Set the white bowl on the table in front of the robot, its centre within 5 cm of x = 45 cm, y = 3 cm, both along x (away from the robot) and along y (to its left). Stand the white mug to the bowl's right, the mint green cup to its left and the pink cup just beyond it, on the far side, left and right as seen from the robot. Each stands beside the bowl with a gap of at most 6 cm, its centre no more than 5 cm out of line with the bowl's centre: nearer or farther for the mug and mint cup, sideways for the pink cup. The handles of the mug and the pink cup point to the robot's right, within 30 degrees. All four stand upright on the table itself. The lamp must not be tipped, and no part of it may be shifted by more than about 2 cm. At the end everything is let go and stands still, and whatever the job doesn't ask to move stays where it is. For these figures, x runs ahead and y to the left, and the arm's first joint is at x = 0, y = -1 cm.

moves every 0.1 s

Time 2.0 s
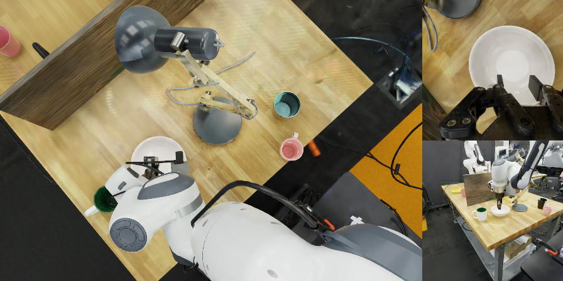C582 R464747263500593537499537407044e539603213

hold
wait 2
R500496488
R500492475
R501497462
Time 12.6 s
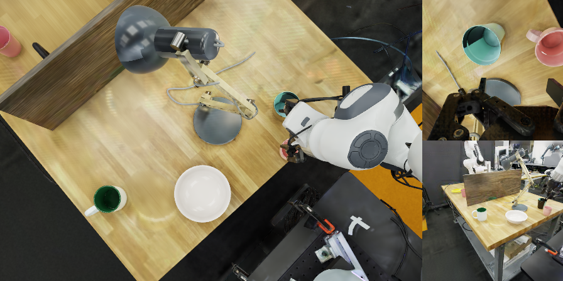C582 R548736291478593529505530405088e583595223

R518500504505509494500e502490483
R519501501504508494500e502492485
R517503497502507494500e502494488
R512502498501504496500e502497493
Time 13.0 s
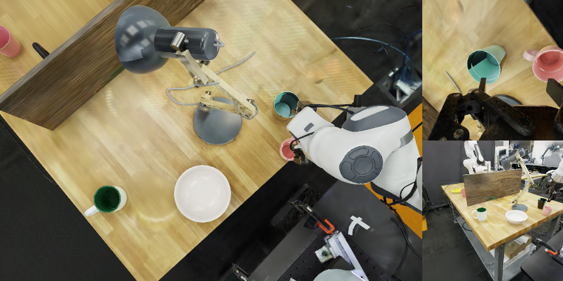C582 R555737291489593535497535406088e584592217

R503499501e500499498
hold
hold
hold
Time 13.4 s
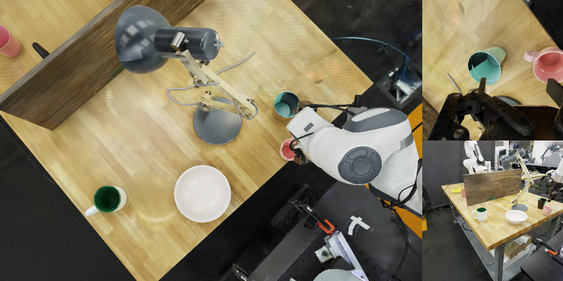C582 R556737291490593535497535406088e584591216

hold
R500500502e501501501
R500500505e501501502
R500499510502500499500e500501502
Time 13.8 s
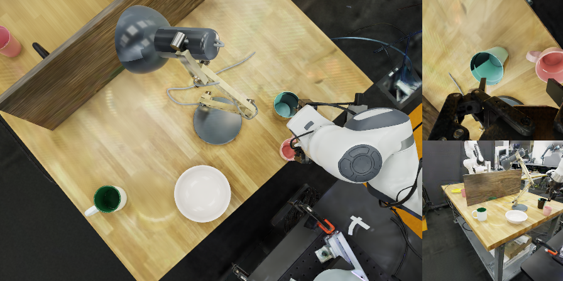C582 R556736293490593536497536407088e584591217

R500498515502501498500e499501503
R499497521503501497500e498501503
R499498522502502496500e498502503
R501498523502502496500e499502504
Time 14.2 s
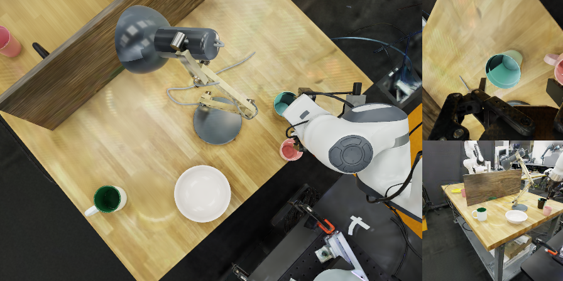C582 R556735301496592540496540408088e583592217

R502496525502502495500e498502504
R505497525501502495500e498502505
R505497524500502495500e497502505
R506498522498503495500e497503505
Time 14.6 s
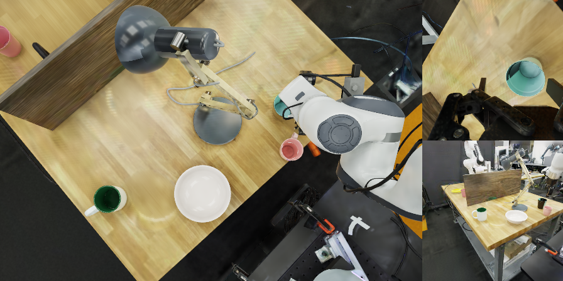C582 R559733311504591541496541409088e582592218

R507499519497503494500e496502504
R506500515495502495500e496502504
R505501512494502496500e496503505
R505502508493501497500e496503505
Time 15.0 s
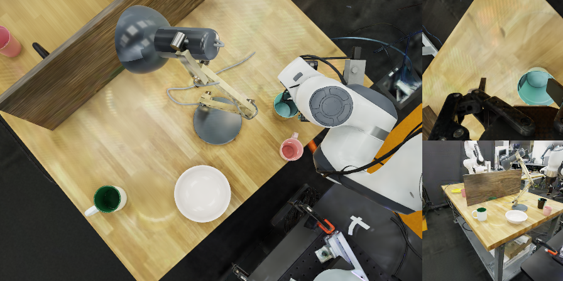C582 R562732317512593534496535406088e581593220

R502503504492501497500e496503505
R500504501491501499500e496503504
R498505498490500501500e496503505
R495506495489499502500e496503504
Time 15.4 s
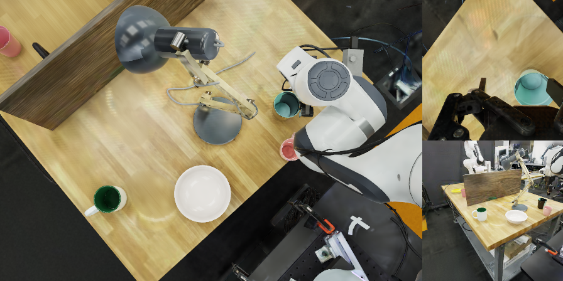C582 R563734317513596524495524403088e580594221

R493506493490499503500e496502504
R490505493491499504500e496502504
R489505491491498505500e497502503
R488504491491498505500e497502503
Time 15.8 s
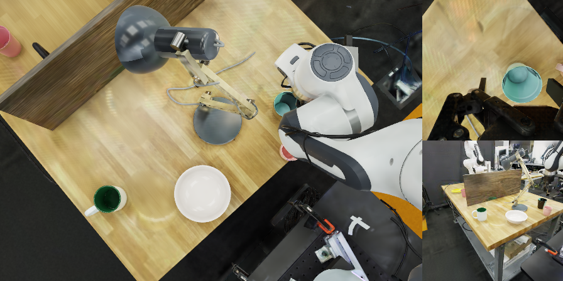C582 R559736312507599508497508400088e578594222

R487503492493498505500e497502503
R487503493494498505500e498502503
R489503494495499505500e498502502
R492501497497499504500e499501502
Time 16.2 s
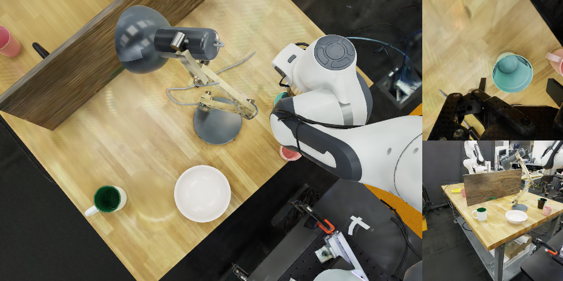C582 R555737309500600500499500400088e577595223

R495501499e499501501
R498501499e499501501
hold
hold
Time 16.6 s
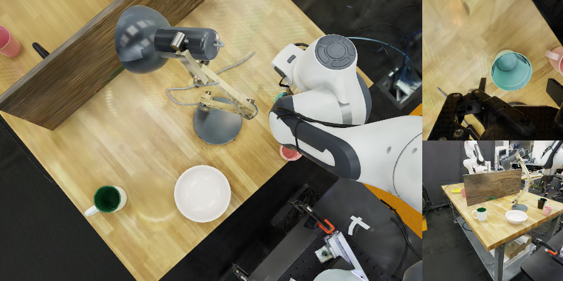C582 R554737309499600500499500400088e577595223

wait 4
R499514501499500500500
R499528501
R499537502
R500534503
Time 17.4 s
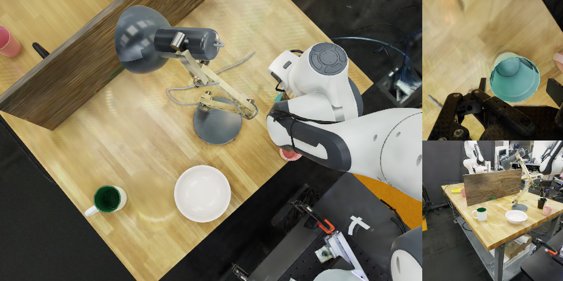C582 R554749308499600499499499400088e576600230

R500522502
R499515502
R500508502500500500460
R500505501500500500460
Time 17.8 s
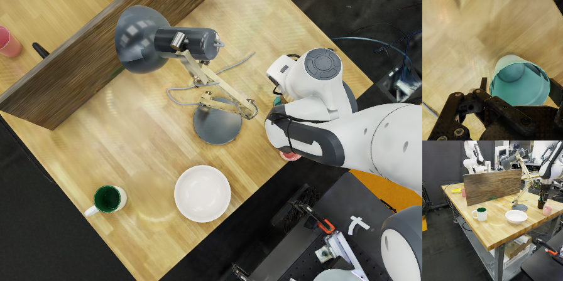C582 R553754309499600499499499400080e576603234

R500502501500500500460
R500501501500499500460
R500494501500499500460
R500487501500500500460
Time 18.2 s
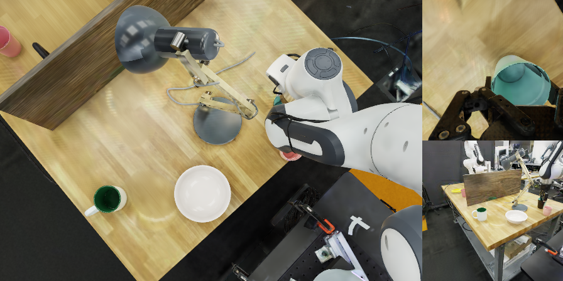C582 R553753309499600499500499400074e576603233

R500478500
R500475498
R500482498
R500490498
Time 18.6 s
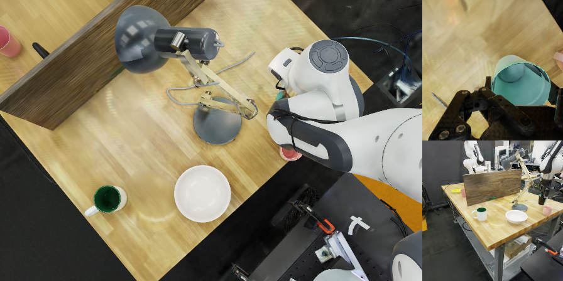C582 R554745309499600499499499400074e577599228

R500498499
hold
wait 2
R499477489
R498454478
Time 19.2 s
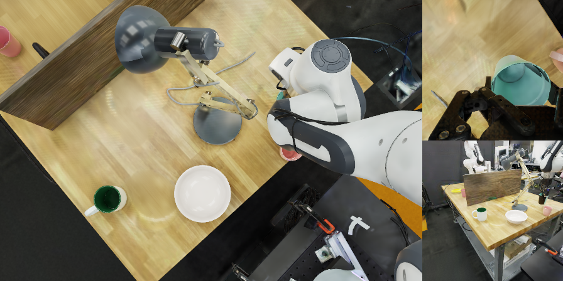C582 R553740307499600499499499400074e577596223

R497451457
R495467444
R491484438
R488481441
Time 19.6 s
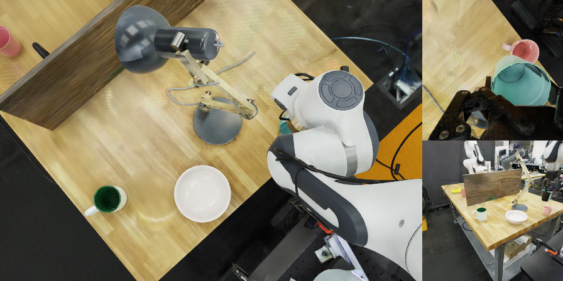C582 R551727287499600498499498400074e575586201

R476482444
R467487447
R457493454
R453495459
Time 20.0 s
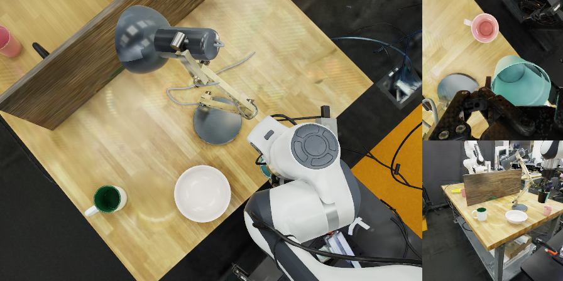C582 R536721263499600499500499400074e573583178

R448497464
R446499467
R446500469
R445500469
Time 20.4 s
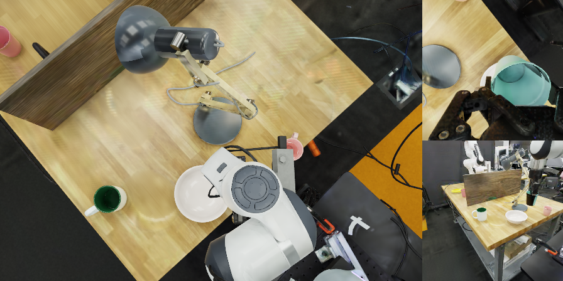C582 R516720250499600499500499400074e572584173

R444500469
R444500469
R445500469
R445500469
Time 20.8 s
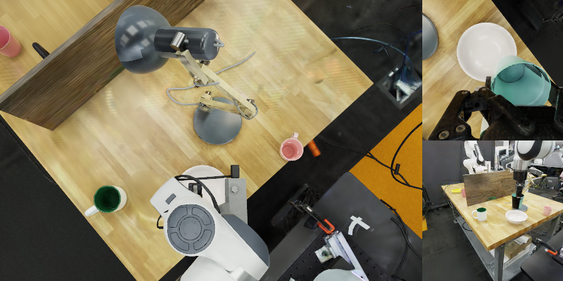C582 R490720234499600499500499400074e567585179

R447507471
R449514473
R462537481
R475553489
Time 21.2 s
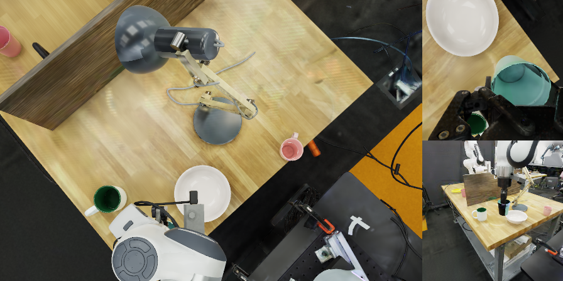C582 R472727223499600499500499400074e560587194

R489563496
R492558500
R494539502
R496526501
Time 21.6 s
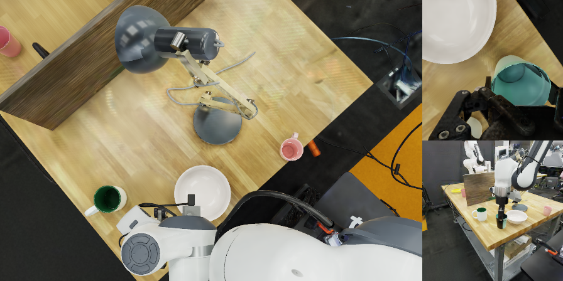C582 R470751222499600498499498400074e546600215

R498511503
R499506501
R498503501500500500514
R499503500500500500514
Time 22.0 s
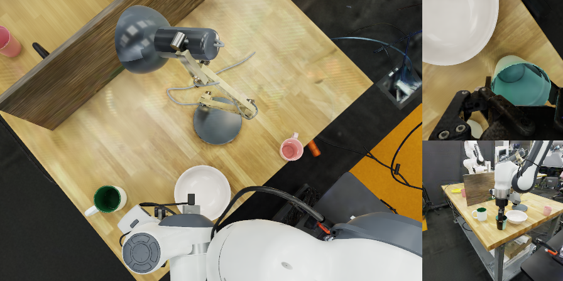C582 R469754222499600498499498400077e544601216

R499502500500500500514
R499501501501500500508
hold
hold
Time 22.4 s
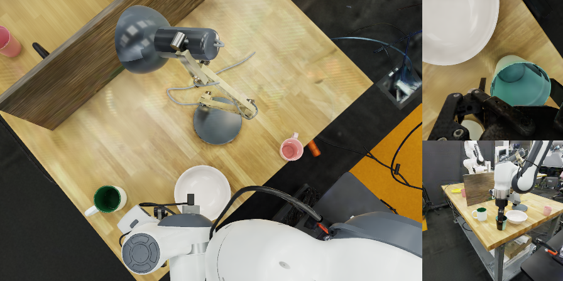C582 R469754222499600499499499400088e544601216

hold
hold
R498480501500499501500
R495461503500498501500
R478461516500493505500
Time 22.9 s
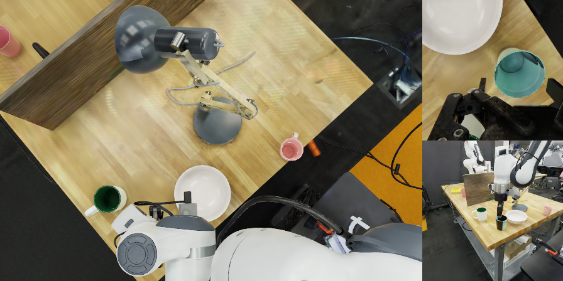C582 R466744224496600500503500400088e548598214

R460478526499488509500
R448496533497488511500
R449498535497488510500
R450493531498488509500
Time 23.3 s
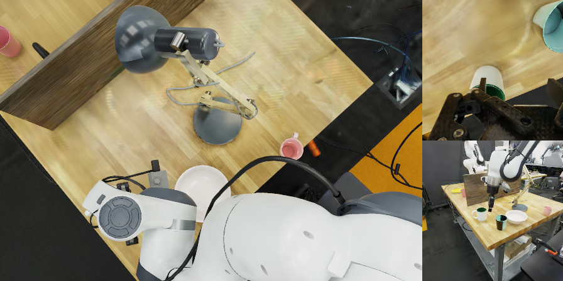C582 R445740238481598496521500402088e547604223

R452493529497488509500
R470497518497493506500
R487500507498497502500
R499499497
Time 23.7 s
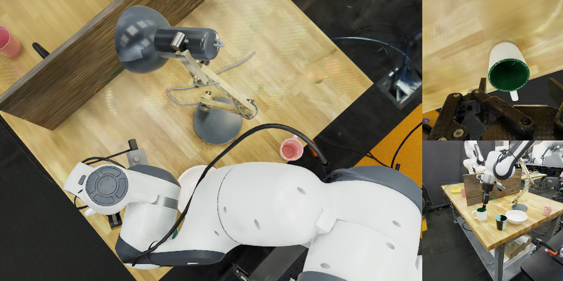C582 R435739245475596491530499404088e546612231

R499497499
hold
hold
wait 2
R497513501
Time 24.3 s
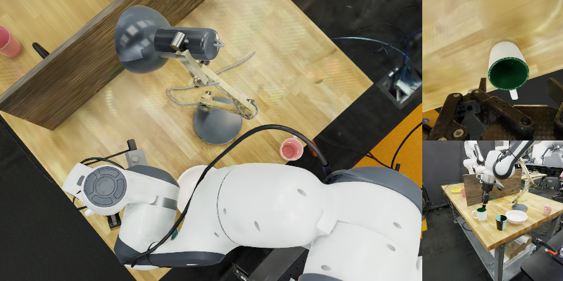C582 R435739245475597491530499405088e545612231

R493526502
R490534501
R489531500
R493520500
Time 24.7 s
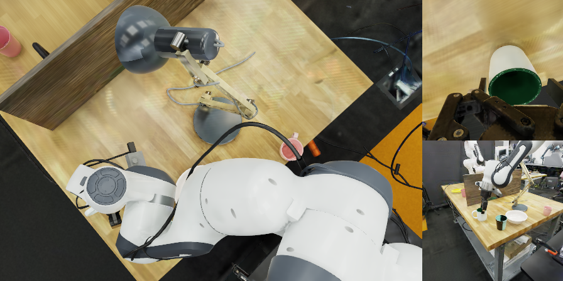C582 R432750244475596491530498405088e540619234

R494515500
R497508501500501501460
R498505501500501501460
R500501501501500500460
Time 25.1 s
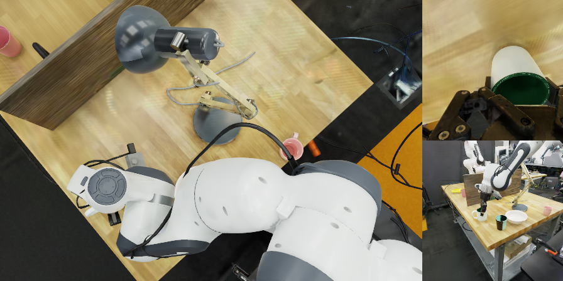C582 R430754244475596491529499404074e537622234

R500501500500500500460
R500494500500500500460
R500487500500500500460
R500478500
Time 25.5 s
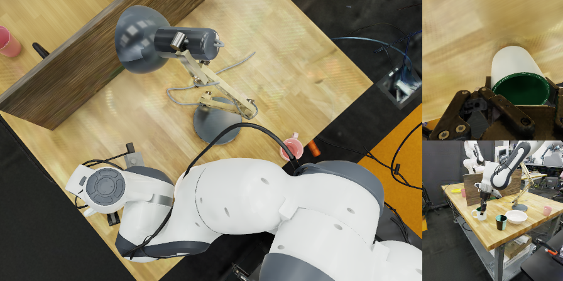C582 R430753244475596491529499404074e538621234

R501473499
R501481499
R501489500
R500497500
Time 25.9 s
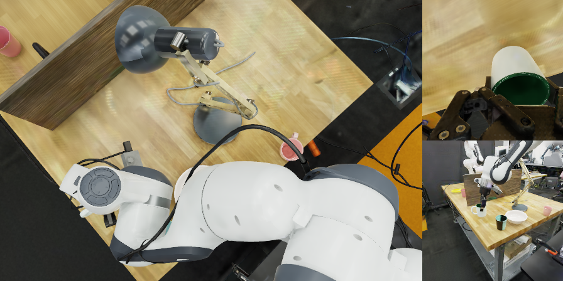C582 R431745244475596491529499404074e540617232

R500498500
R500498499
R500498500
hold
hold
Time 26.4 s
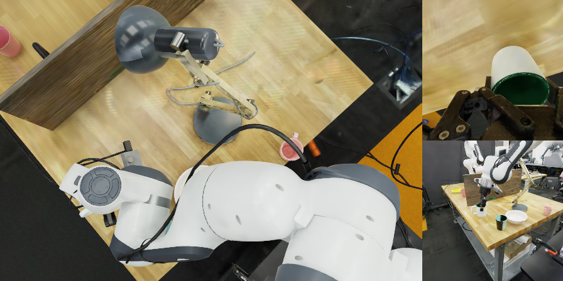C582 R431745245475596491530499404074e541615231

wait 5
R504477500500515500490
R509454500500531500490
R529447499502537499490
R544460496501538499490
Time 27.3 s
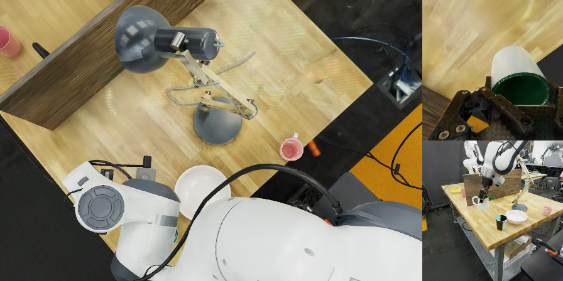C582 R438727244474597503484499401074e547601217

R557484499501538500490
R559494500501538500490
R560499499501538500490
R559499503501538500490
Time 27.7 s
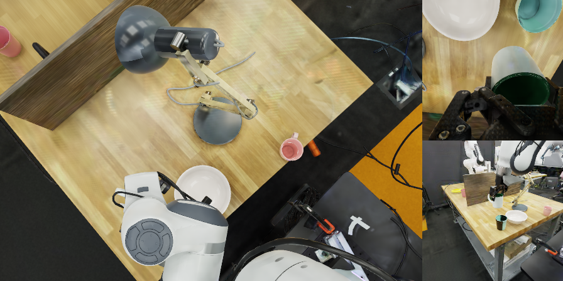C582 R464725245481597517432499427074e557589199

R559499510501538500490
R558499512501538500490
R556499518501537499490
R556499522501538499490
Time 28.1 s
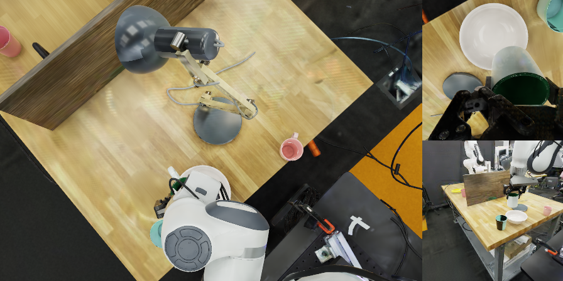C582 R489725251494597525403499478074e565585191

R553499529501538500490
R551499531501537500490
R549505532501537499490
R547511532501538499490
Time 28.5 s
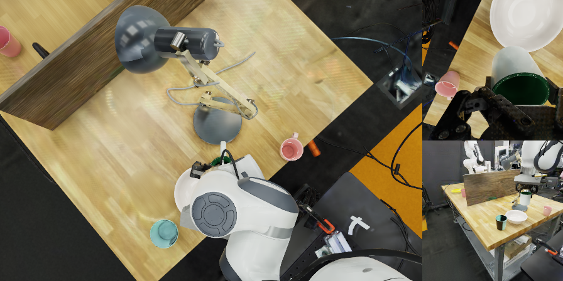C582 R512726263509597524407499536074e568585192

R537529527501538499490
R528544522500537499490
R514554513500535499490
R506551510501533500490
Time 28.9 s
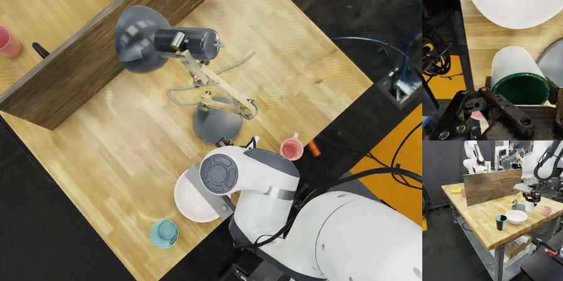C582 R523745270521597515441500581074e562591210

R500536506501520500490
R499523503501509499490
R500509503501503499490
R500505502
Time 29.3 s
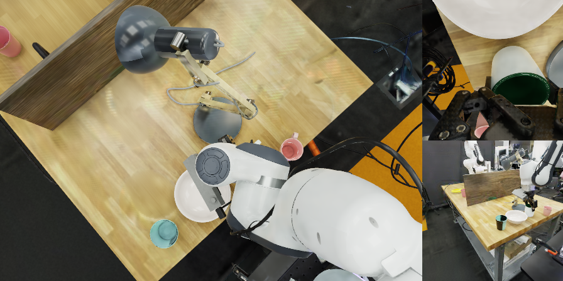C582 R523753271523596512453500588074e557596218

R500504502500500500514
R500503503501500500514
R500502502501500500514
R500501501500500499508
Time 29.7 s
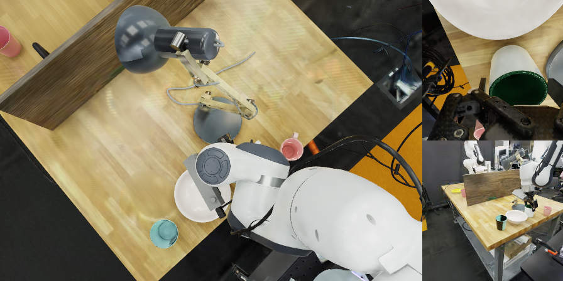C582 R523754271523597513453500588088e557597219

hold
hold
hold
hold
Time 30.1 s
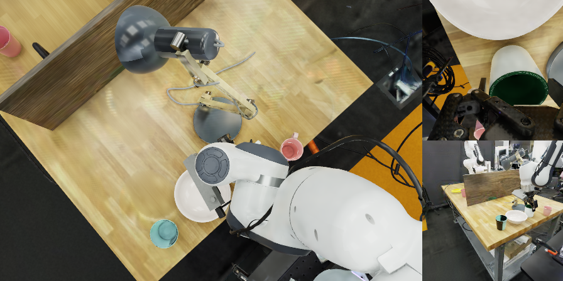C582 R523754271523596512453500588088e557597219

hold
hold
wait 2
R496478497500499501500
R492456494500497501500
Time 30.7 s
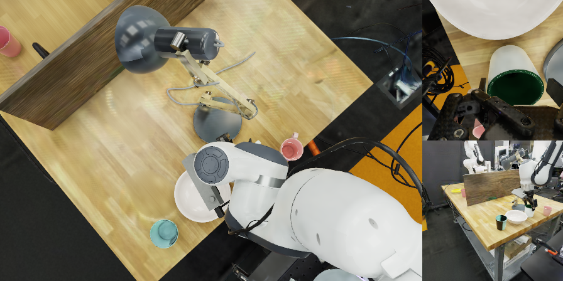C582 R522753271523597513452500588088e557596218

R520460481497489505500
R550483470494481508500
R569506486492478511500
R563504510493478510500
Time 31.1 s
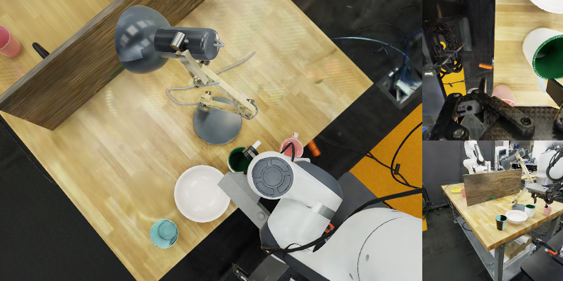C582 R540743265510599510430500572088e571587203

R553503533492478508500
R553505540490476508500
R541504534493481506500e511506521
R529503526495486505500e509505517
